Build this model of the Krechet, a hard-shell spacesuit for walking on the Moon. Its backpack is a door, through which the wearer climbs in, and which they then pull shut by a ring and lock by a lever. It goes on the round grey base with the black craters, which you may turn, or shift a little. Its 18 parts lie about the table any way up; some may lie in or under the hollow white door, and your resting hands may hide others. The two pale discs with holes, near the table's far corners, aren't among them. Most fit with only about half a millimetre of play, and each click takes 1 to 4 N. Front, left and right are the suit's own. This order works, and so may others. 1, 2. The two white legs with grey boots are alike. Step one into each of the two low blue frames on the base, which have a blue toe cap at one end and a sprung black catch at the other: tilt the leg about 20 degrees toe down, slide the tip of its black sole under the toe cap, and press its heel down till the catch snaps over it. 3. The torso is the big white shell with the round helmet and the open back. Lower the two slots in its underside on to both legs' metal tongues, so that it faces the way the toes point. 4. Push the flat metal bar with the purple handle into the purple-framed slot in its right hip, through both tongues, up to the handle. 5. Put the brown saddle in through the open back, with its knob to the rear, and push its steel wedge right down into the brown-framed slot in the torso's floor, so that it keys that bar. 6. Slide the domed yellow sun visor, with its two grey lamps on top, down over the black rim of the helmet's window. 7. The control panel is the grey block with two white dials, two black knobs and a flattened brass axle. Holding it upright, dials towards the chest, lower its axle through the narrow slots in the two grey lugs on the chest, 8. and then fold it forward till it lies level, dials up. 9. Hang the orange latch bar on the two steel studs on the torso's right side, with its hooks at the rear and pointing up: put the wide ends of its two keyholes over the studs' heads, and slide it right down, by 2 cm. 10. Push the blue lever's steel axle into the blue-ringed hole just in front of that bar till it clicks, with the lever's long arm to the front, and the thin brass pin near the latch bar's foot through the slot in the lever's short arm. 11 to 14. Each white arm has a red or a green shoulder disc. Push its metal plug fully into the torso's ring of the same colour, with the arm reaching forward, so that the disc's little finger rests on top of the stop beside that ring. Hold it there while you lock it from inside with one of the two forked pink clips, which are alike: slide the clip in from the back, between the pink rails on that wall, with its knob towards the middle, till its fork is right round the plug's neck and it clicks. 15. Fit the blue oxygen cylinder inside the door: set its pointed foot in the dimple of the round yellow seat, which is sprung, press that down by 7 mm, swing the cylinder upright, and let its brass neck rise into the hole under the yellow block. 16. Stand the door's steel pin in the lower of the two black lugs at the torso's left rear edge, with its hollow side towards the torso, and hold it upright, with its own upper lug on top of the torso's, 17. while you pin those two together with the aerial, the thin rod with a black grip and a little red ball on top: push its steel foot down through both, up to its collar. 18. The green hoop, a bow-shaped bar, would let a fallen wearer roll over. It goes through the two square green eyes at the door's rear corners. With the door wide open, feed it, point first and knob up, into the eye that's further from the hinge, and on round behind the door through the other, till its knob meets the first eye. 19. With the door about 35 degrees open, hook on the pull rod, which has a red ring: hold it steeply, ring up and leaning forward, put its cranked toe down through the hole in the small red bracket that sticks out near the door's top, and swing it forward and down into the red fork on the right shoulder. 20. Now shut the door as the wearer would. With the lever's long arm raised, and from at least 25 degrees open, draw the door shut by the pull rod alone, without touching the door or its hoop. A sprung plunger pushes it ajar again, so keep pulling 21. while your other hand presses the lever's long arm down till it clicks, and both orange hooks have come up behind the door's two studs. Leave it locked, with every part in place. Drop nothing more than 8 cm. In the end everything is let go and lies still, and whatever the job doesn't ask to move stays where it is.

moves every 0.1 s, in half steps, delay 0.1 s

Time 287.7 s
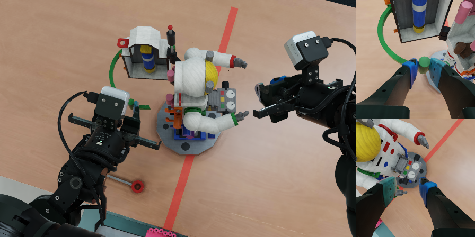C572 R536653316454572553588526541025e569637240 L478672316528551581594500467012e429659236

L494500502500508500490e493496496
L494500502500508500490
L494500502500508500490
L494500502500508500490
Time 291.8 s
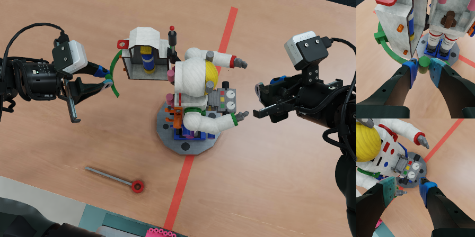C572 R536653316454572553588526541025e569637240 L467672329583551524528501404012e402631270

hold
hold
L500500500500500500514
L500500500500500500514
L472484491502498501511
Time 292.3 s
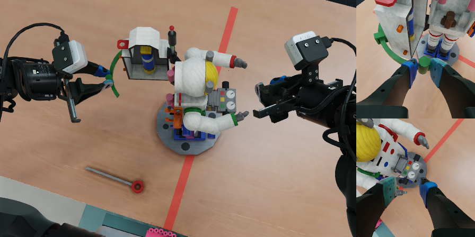C572 R536653316454572553588526541025e569637240 L467672329583550524528501404018e401629270

L444468481506498505500
L454480470530488525500e467374480
L479498464554478541500
L510516441558482548500
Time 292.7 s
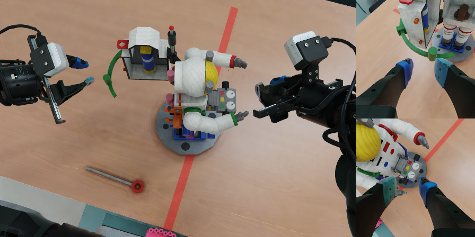C572 R536653316454572553588526541025e569637240 L458667329573553542536522410024e397616267

L520522442557480546500
L527520450559478543500
L529518458557474539500
L533520463558472535500
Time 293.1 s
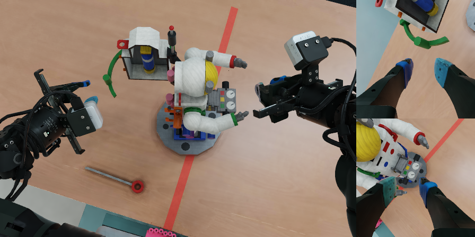C572 R536653316454572553588526541025e569637240 L460670321545547576529573438024e398615266

L531522470561470536500
L531526478564468542500
L532532482564466546500e600644427
L526532495541476532500e580592454
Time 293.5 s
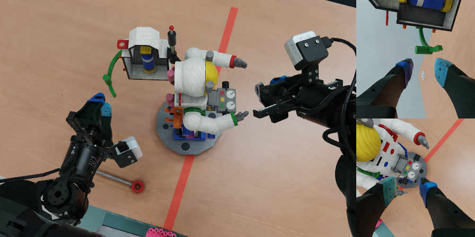C572 R536653316454572553588526541025e569637240 L466671317519512597512598485024e406643258

L513530509518486518500
L504508513510492507500
L504502505
hold
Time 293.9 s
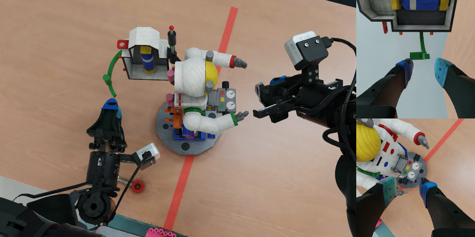C572 R536653316454572553588526541025e569637240 L469675318510500600500600500024e416654253

hold
hold
L494506514505508496500
L488512531511516495500
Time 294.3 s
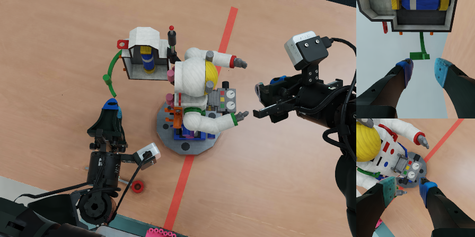C572 R536653316454572553588526541025e569637240 L469675318510499599502600501024e417655253

L486510537508510500500
L494502535
L503494524
L501496516
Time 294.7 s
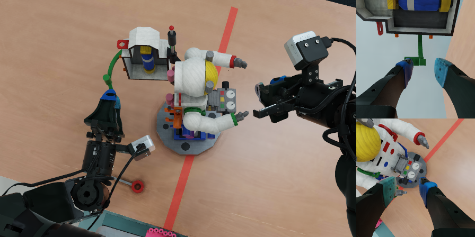C572 R536653316454572553588526541025e569637240 L468677324516495599503600505024e416654256

L500500508
hold
hold
hold
